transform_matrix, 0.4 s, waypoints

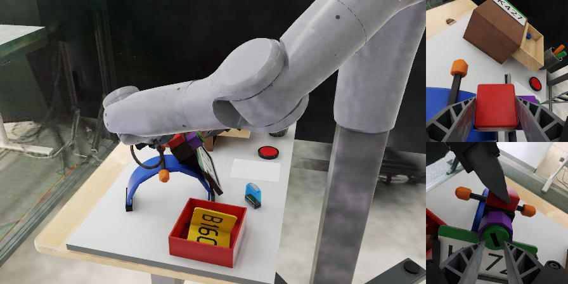R 359 -9 197, 66 22 -72, 51 -84 22, 20. L 434 25 188, -5 -79 -61, -80 -34 50, 42. Camera 131 865 680, 20 -85 -49, -97 -23 0
right matrix: 0.551 0.505 0.664 0.359 0.504 -0.836 0.217 -0.009 0.664 0.215 -0.716 0.197; gripper: 0.020
left matrix: 0.605 -0.795 -0.048 0.434 -0.510 -0.340 -0.790 0.025 0.612 0.502 -0.611 0.188; gripper: 0.042

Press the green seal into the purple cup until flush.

right matrix: 0.554 0.505 0.662 0.366 0.505 -0.836 0.215 -0.006 0.662 0.215 -0.718 0.192; gripper: 0.019
left matrix: 0.603 -0.796 -0.049 0.434 -0.510 -0.338 -0.791 0.025 0.613 0.502 -0.610 0.188; gripper: 0.000
